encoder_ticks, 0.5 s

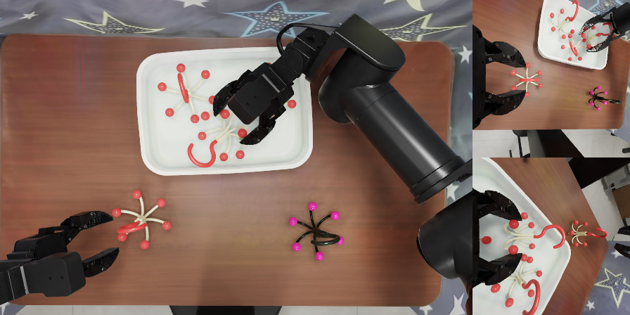R joints -37 -19 59 -58 14 -21 77, 319 -11 80, -43 46 -78, 72 69 0, 70. L joints -44 98 -107 -146 19 25 -9, 114 216 169, 9 -46 -88, -98 -19 0, 50. Camera 281 -3 867, -4 -2 -100, 0 -100 2
1625,1831,2714,1384,2211,1804,2928,70,1545,3162,832,388,2262,2329,1951,50

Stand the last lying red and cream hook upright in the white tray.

1651,1782,2755,1170,2378,2018,2904,63,1545,3162,832,388,2262,2329,1951,50
